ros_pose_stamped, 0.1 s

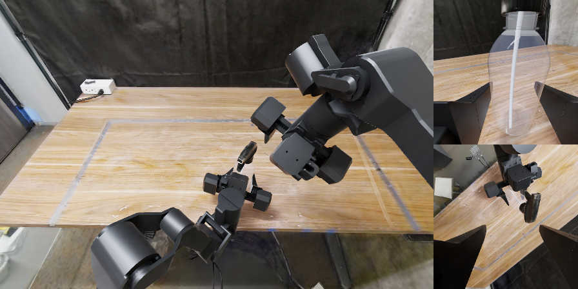R 342 -108 273, 36 16 -92, 55 76 35, 76. L 425 -41 78, 95 -30 -12, -31 -95 -7, 55. Camera 29 28 621, 69 1 -72, 1 -100 0
right_pose: {position: {x: 0.3423, y: -0.1082, z: 0.2726}, orientation: {x: 0.318, y: 0.926, z: 0.139, w: 0.148}}
right_gripper: {position: 0.0761}
left_pose: {position: {x: 0.4255, y: -0.0414, z: 0.0782}, orientation: {x: 0.736, y: -0.142, z: 0.657, w: 0.079}}
left_gripper: {position: 0.0553}

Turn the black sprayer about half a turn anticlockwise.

right_pose: {position: {x: 0.3383, y: -0.1112, z: 0.2766}, orientation: {x: 0.313, y: 0.927, z: 0.143, w: 0.148}}
right_gripper: {position: 0.0770}
left_pose: {position: {x: 0.4283, y: -0.0409, z: 0.0750}, orientation: {x: 0.739, y: -0.137, z: 0.654, w: 0.084}}
left_gripper: {position: 0.0141}
